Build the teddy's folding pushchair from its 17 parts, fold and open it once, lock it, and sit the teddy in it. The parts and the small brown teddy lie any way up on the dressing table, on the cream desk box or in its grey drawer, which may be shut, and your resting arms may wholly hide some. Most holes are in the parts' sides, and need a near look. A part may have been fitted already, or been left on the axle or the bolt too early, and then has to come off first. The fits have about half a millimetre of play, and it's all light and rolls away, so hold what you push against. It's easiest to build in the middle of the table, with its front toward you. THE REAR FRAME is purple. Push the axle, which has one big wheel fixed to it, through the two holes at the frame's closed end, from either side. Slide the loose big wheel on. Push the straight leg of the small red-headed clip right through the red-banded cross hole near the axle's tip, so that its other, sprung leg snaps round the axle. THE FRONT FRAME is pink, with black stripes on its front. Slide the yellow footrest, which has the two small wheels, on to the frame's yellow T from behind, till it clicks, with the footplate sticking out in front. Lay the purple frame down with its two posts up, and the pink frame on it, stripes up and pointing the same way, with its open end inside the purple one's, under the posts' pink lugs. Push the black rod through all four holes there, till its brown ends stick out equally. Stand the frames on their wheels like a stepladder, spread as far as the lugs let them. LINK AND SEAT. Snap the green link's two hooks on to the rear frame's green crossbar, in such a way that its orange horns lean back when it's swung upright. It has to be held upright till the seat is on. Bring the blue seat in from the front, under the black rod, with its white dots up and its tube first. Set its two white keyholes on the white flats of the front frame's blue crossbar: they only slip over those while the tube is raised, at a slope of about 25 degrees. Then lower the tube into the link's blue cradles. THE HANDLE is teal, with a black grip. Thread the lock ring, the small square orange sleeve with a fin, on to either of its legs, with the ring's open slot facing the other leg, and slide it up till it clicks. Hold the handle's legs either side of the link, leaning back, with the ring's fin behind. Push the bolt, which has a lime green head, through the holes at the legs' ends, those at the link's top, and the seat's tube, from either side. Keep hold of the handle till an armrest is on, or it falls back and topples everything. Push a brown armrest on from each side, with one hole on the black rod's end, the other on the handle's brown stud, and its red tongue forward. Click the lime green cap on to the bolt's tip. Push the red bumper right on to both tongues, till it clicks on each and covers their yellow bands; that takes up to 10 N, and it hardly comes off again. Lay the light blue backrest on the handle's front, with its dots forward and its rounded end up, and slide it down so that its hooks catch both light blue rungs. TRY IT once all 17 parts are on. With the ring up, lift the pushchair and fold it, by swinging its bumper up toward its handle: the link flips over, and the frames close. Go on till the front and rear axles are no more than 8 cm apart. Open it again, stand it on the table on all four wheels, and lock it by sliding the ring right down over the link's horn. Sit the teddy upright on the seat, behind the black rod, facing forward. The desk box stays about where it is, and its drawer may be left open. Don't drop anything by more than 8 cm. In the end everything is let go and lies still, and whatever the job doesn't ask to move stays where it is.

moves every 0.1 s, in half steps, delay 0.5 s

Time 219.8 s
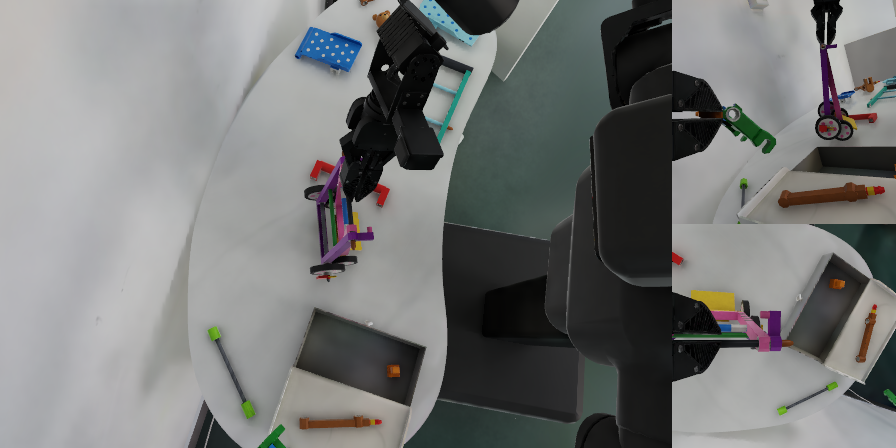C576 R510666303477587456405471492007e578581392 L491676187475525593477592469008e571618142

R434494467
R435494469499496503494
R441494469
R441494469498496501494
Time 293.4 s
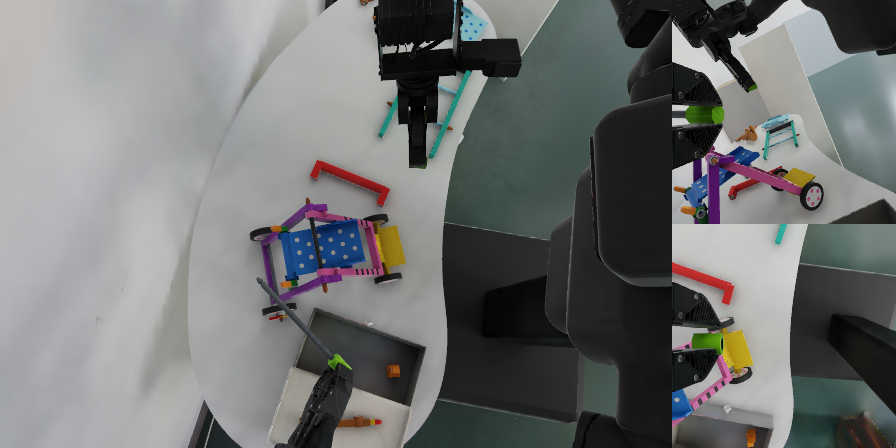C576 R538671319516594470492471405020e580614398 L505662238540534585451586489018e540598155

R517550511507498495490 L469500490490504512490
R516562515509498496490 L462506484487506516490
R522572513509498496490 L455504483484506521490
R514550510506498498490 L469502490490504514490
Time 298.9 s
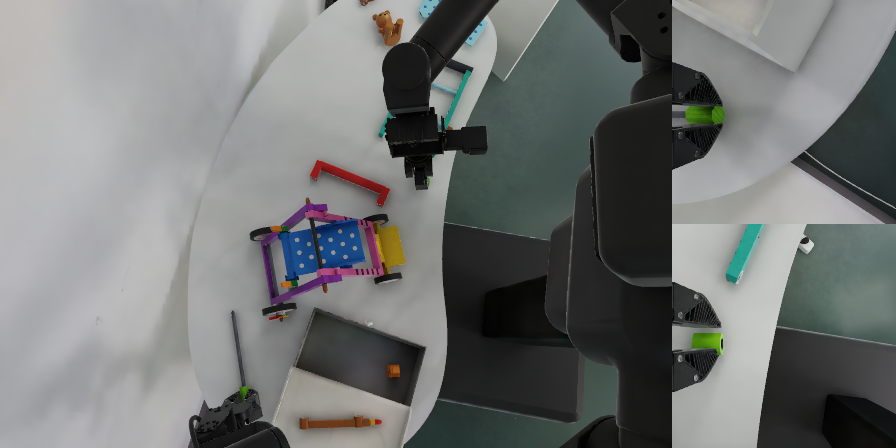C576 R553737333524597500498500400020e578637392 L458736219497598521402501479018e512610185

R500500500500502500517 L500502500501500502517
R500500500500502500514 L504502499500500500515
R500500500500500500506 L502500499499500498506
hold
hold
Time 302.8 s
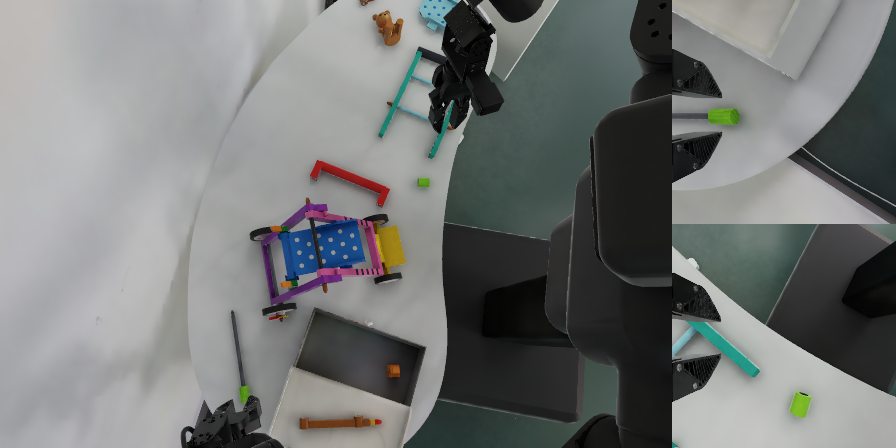C576 R564727363506597476403500474031e621606400 L459726217497598521402501479033e514603181

R514500520500522500500
R510500520502520499500
R510500520502524499500
R510500522500522500500
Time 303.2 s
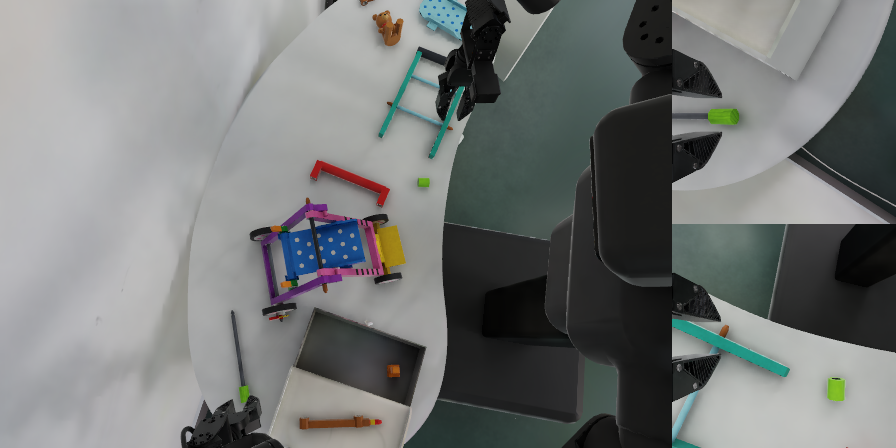C576 R567727369499597476400500502031e625600399 L459726217497598521402501479033e514603181

R506500511500512500500
R505500513502512499500
R504498511500514500500
R507498512500516500500
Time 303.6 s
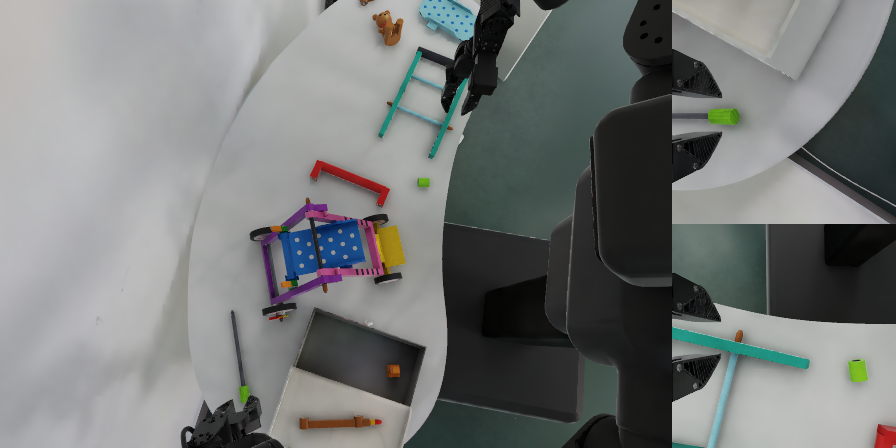C576 R570727374495597477402500521031e628597397 L459726217497598521402501479033e514603181

R508500514500516500500
R508500514500516500500
R504500509500510500500
R503500507
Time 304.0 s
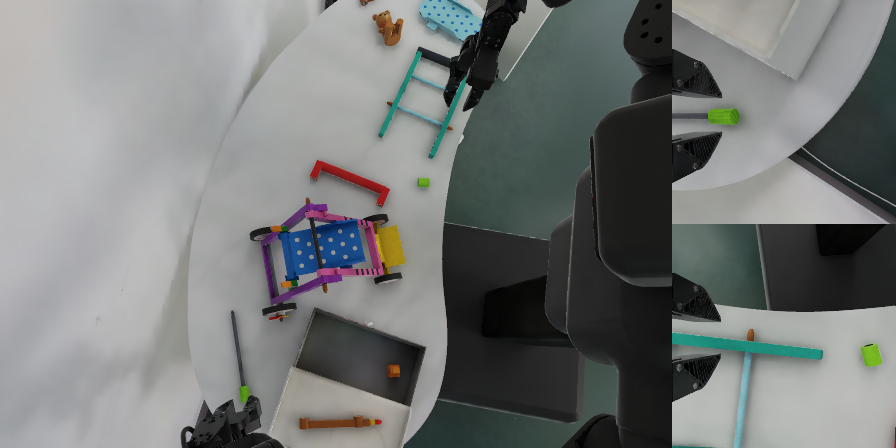C576 R571727376493597477405500532031e630596396 L459726217497598521402501479033e514603181

hold
hold
hold
hold
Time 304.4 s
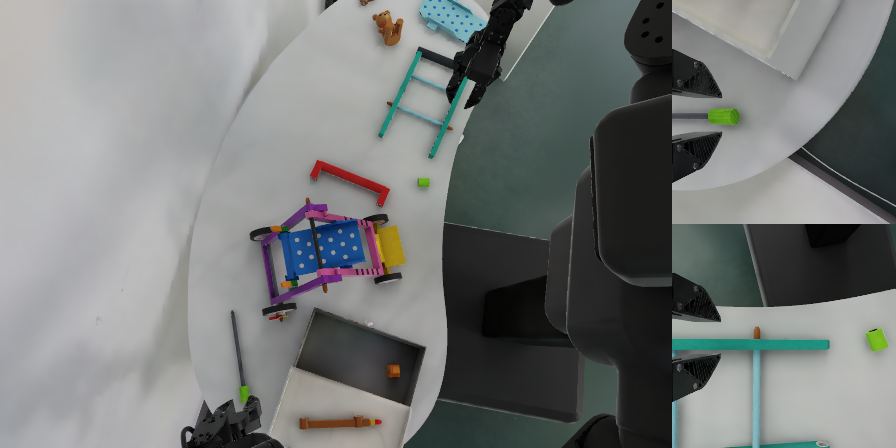C576 R573727378490597478409500542031e631595396 L459726217497598521402501479033e514603181

R497516499
R496530495499498503500
R496532491
R500528494
R500522494
R500518494
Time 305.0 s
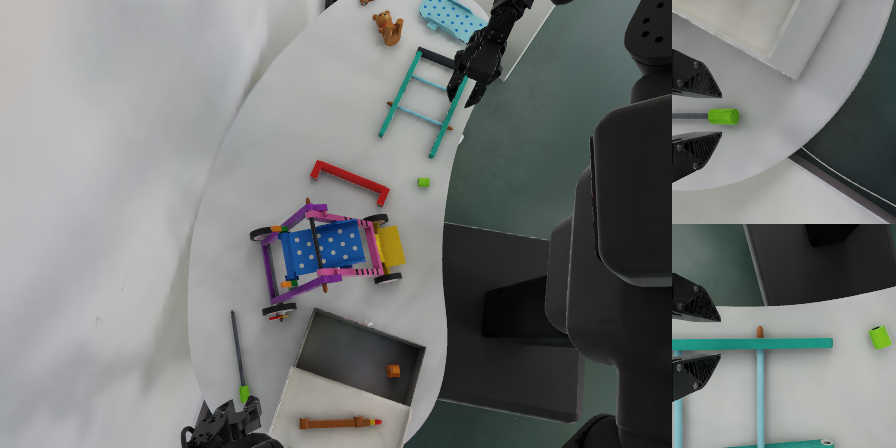C576 R573728379490597478410500543031e631595396 L459726217497598521402501479033e514603181

R500516496
R500516496
R500514496
R500512496
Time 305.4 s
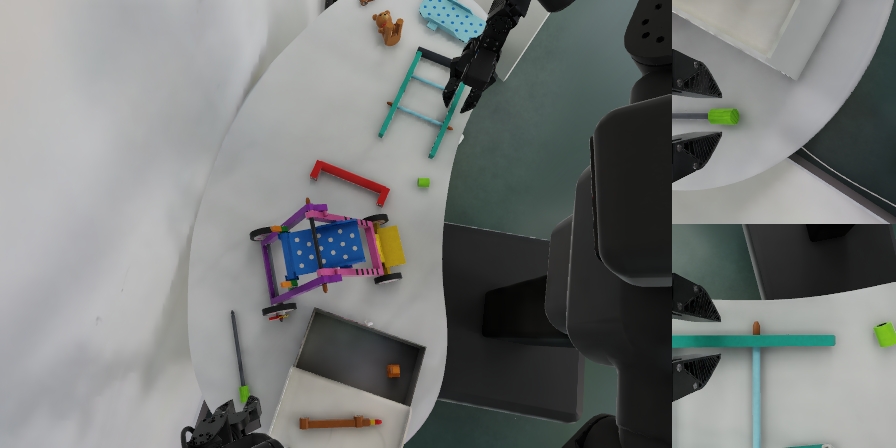C576 R572733378489597477409499542031e628599397 L459726217497598521402501479033e514603181

R501510497
R504506499500500500469
R502504499500500500469
R501502497499500498479
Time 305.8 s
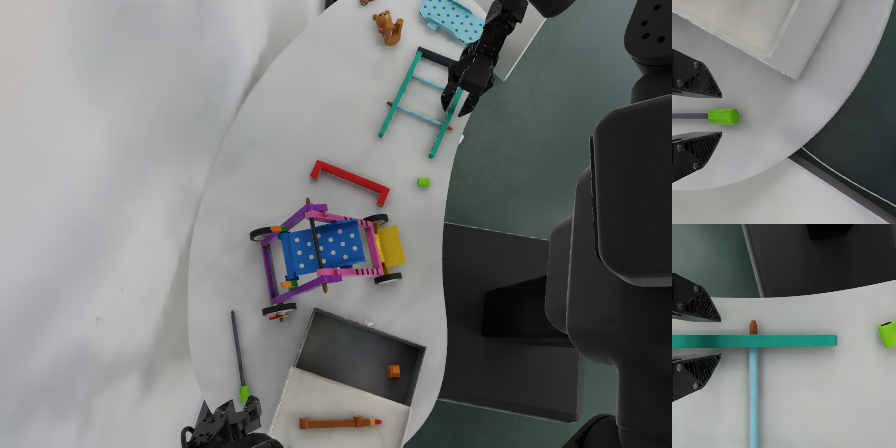C576 R571736378489597477409499542031e627601398 L459726217497598521402501479033e514603181

R502502499499500498489
R502502499500500500489
R501502497500500500489
hold
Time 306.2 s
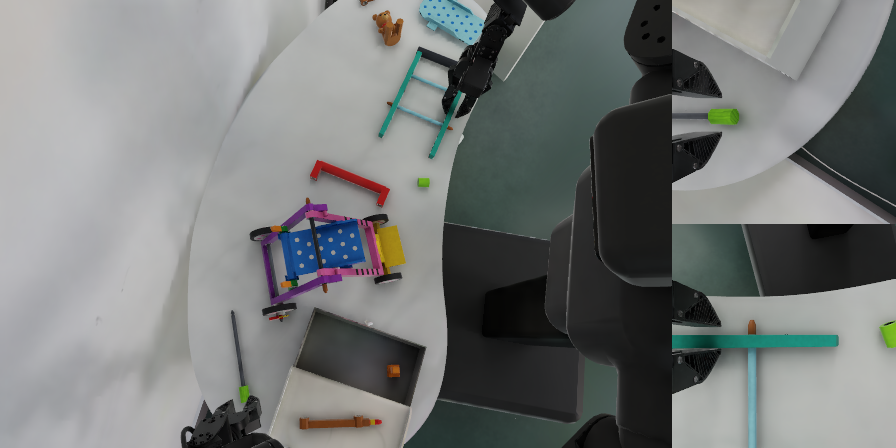C576 R571737377489597477409499542017e626602399 L459726217497598521402501479033e514603181

hold
hold
hold
L509456501501502502500
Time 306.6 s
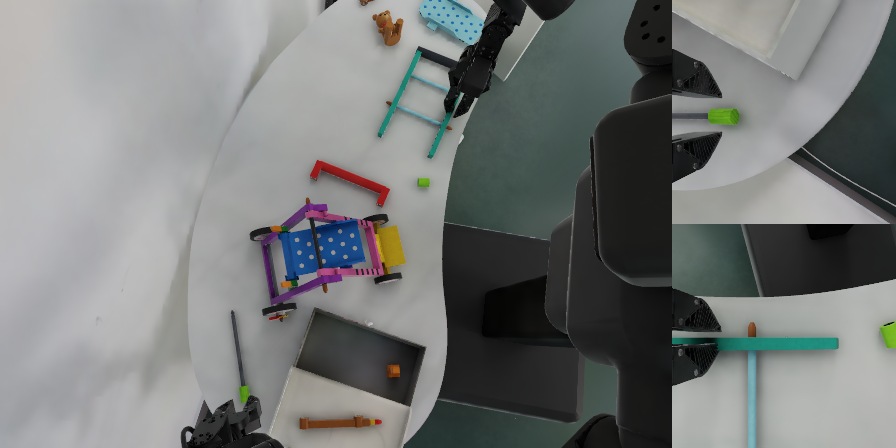C576 R571737377489597477409500542012e626602399 L459726217497598521402501479033e515602180

L516412503501504502500
L514386508501504502500
L516384509501506502500
L527390509
L536396510499504503500
L559412514499506503500
L577426518501506502500
L582456518
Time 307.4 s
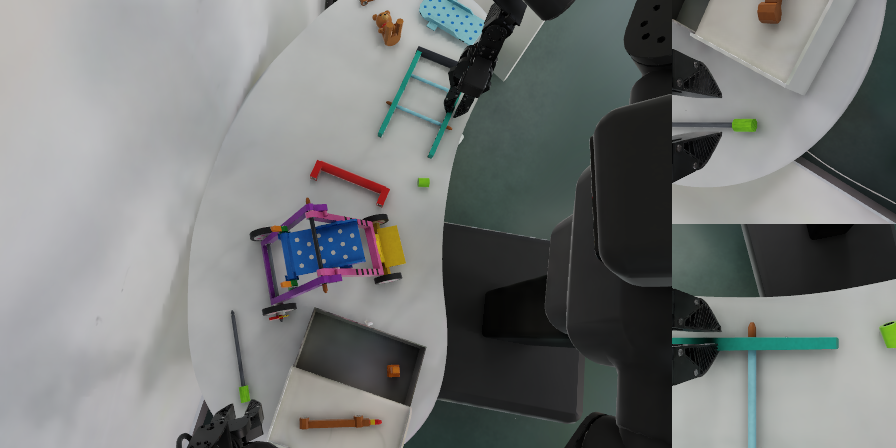C576 R571737377489597477409499542012e626602399 L462710217497598520402501481033e520592175

L573476517501504502500
L571488514e533486481
L571494514500504500500e532488482
L573496511
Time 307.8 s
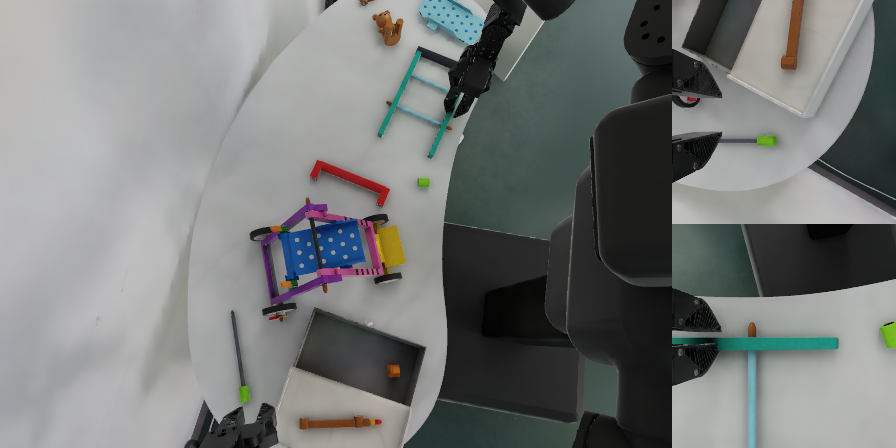C576 R571737377489597477409499542012e626602399 L472691219497598519401500485033e529582169

L576498514500504500500
L574498515
L574500515
L571502514500504500500
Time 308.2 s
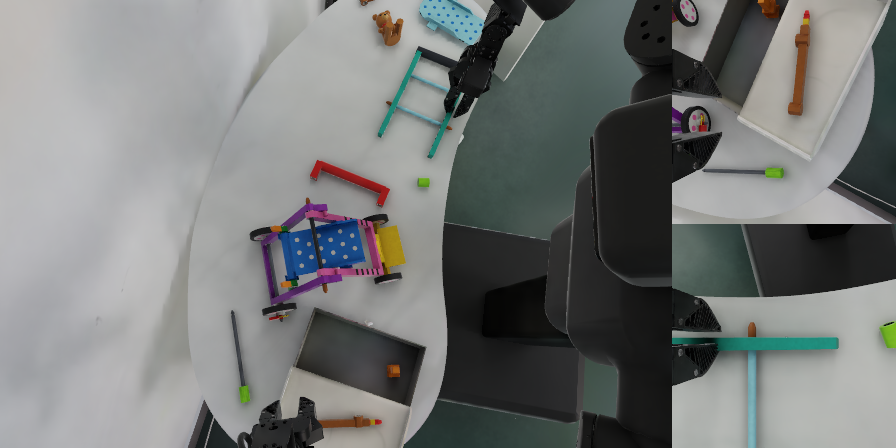C576 R571737377489597477409499542012e626602399 L487687222497598520401499487033e537579163

L571508514
L571514514500504500500
L573518513
L564532510500504500500
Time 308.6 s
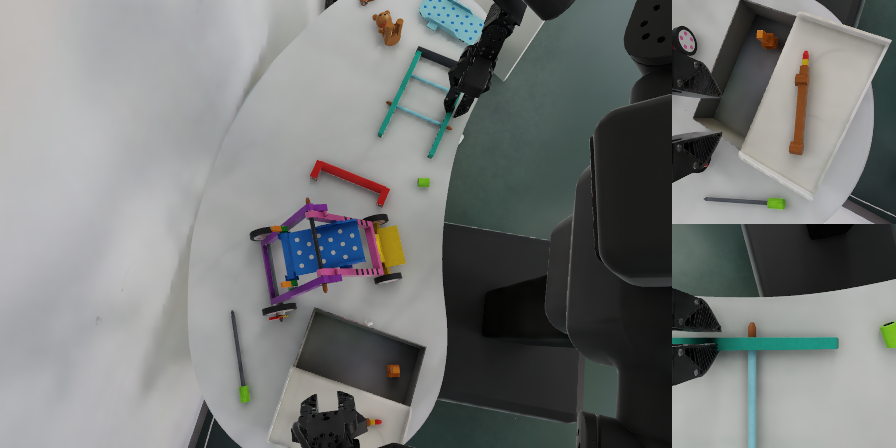C576 R571737377489597477409499542012e626602399 L502687224497598519401499488033e542580159

L557546509500506500500
L559554510500506496500
L550562507500504496500
L535570502
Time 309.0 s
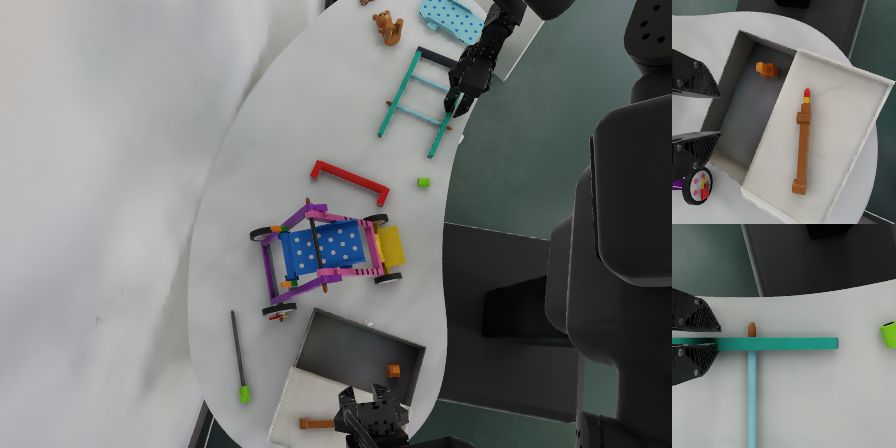C576 R571737377489597477409499542012e626602399 L516689227496598519400498490033e545582157

L532568501499504496500
L523546498e465512522
L518538497
L510538498
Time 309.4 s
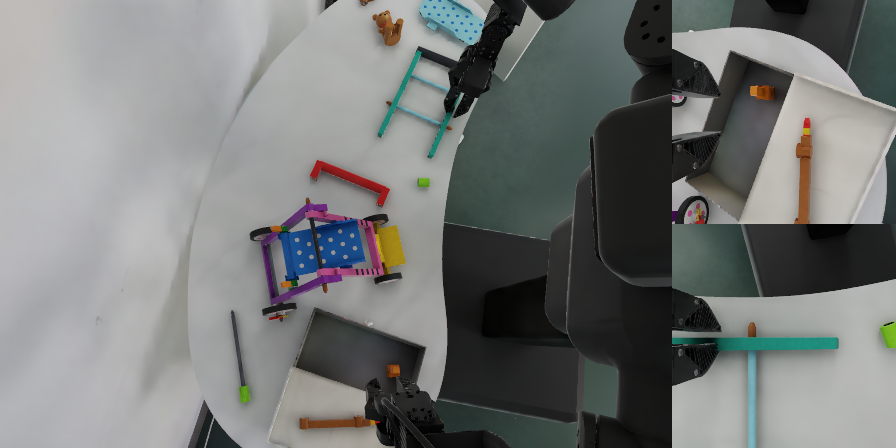C576 R571737377489597477409499542012e626602399 L526697229495598520400497493033e542585157

L515536499
L511530500499502498500
L507524502
L506520500
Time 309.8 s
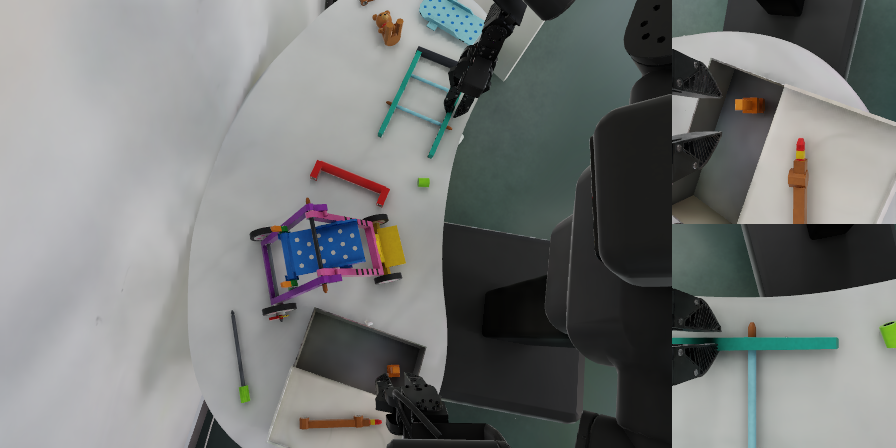C576 R571737377489597477409499542012e626602399 L530708230496598520400497496033e535589161

L504516500
L504516500
L503516501
L504516500
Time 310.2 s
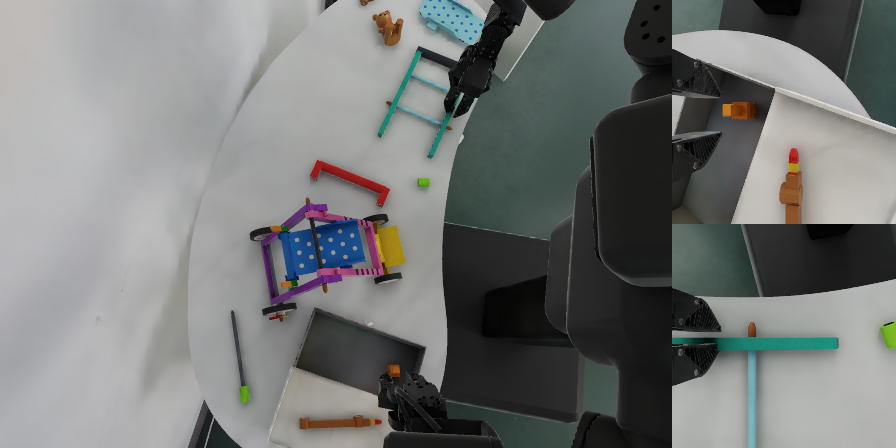C576 R571737377489597477409499542012e626602399 L532714230497598519400498496033e531592163

L502510499
L502504499
hold
hold
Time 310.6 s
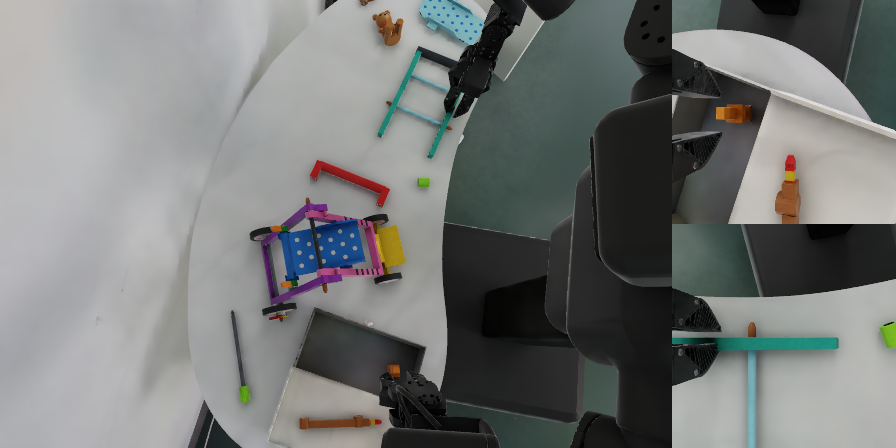C576 R571737377489597477409499542012e626602399 L533717230497598519400498497033e529593164

hold
L499518503500502500500
L498530505
L500532504
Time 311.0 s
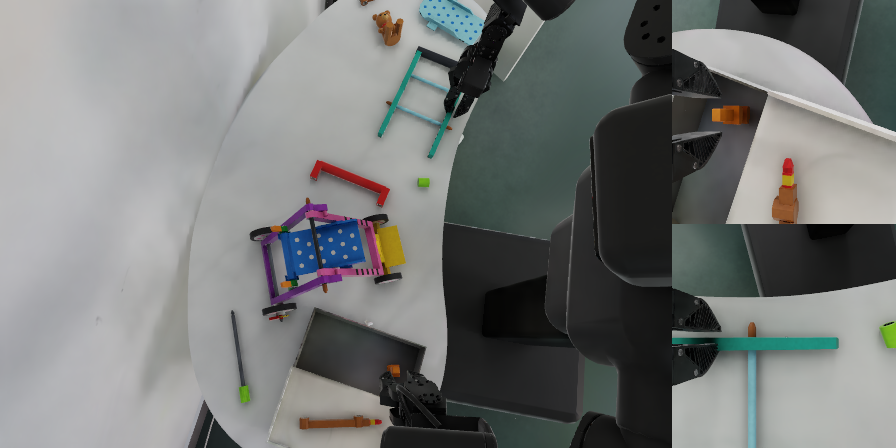C576 R571737377489597477409499542012e626602399 L533719230497598519400498497033e528595165

L500526506499502498500
L500522504
L500518504
L501516502
L499516503
L499514503
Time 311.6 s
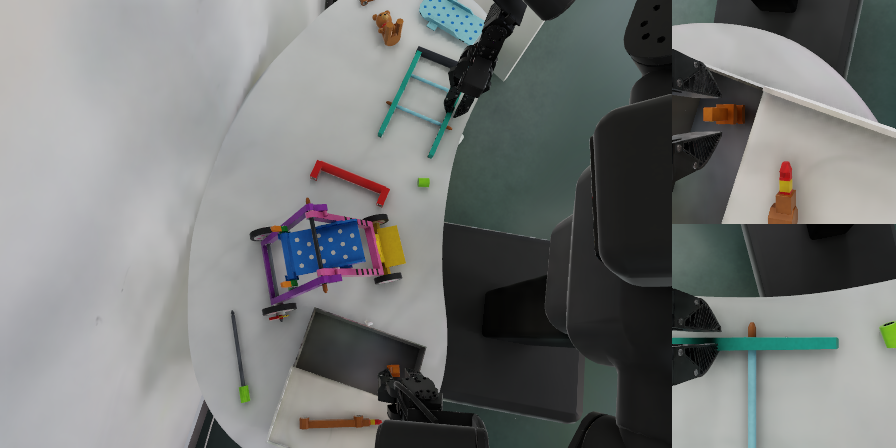C576 R571737377489597477409499542012e626602399 L533724231497598519400498498033e525597167

L501510502
L503508501
L502506499500500500467
L504504499500500500467
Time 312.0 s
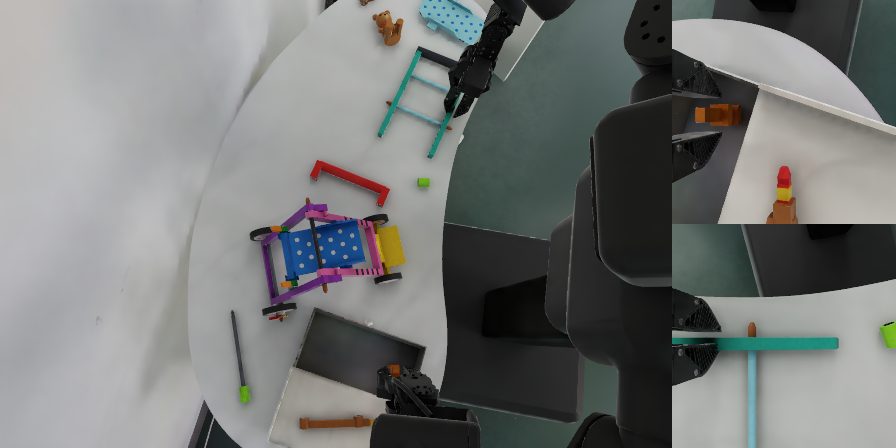C576 R571737377489597477409499542012e626602399 L533727232498598519400498498033e522600170

L502502499500500500477
L500500500500500500488
L502500499499500498488
L502500499499500498488
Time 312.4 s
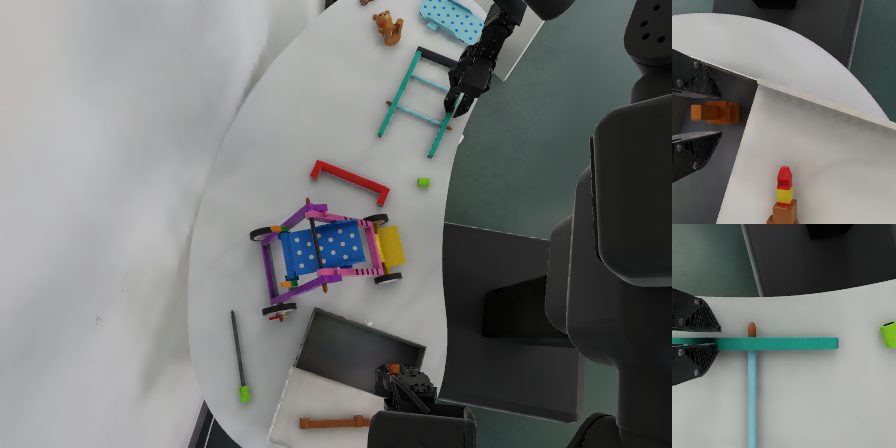C576 R571737377489597477409499542012e626602399 L532729232498598520400498498029e521601171

hold
hold
hold
hold
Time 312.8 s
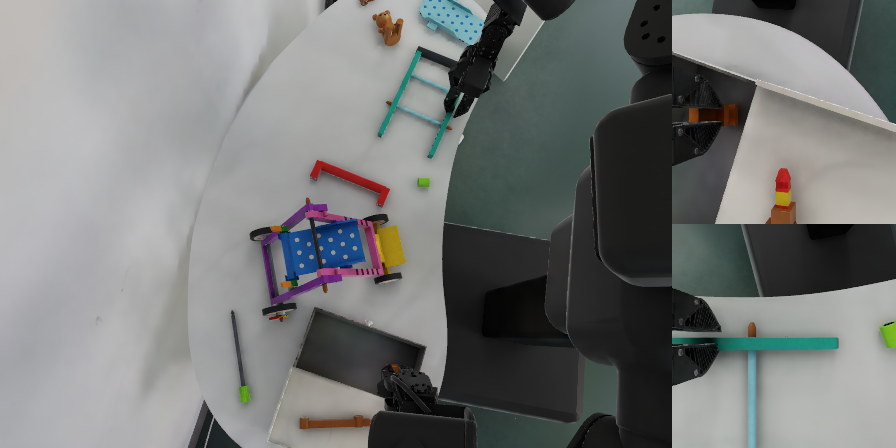C576 R571737377489597477409499542012e626602398 L533729232498598520400498498014e521601171

R498472494501496502490
R494442489500494504490
R488438492500494506490
R473450478502486516490
R462454461502476527490
R461458453500476528490 L501470502499498498490
R470466460500478523490 L501440504500494496490
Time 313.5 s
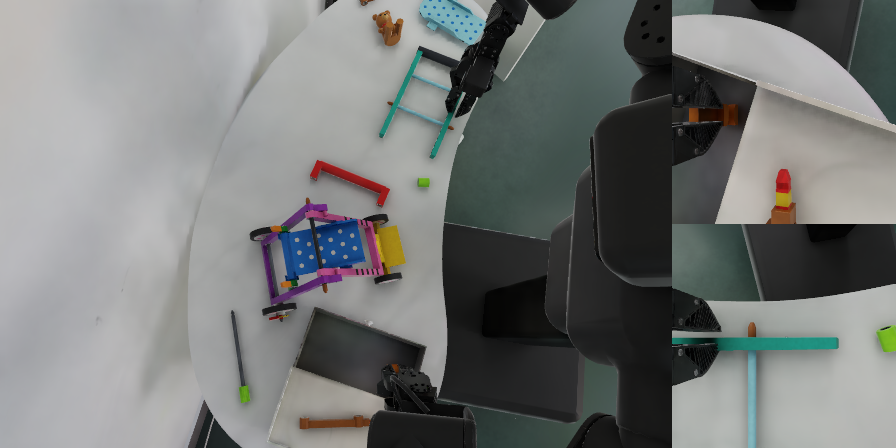C576 R572734376489597477409499541012e627600398 L533729232498598519400498498014e521601171

R479476467500482517490 L495440510503496497490
R476472464501480519490 L496454517504488488490
R467466457501476525490 L503460520505478479490
R464460450500474528490 L496464523506474476490
